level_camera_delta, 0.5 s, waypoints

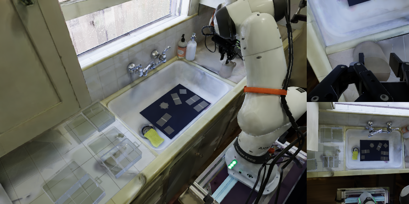R 462 733 1068, 3 100 0, -48 1 88, 45. Camera 868, 0 73 69, 100 0 0

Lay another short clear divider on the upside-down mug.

R555488487499500503460
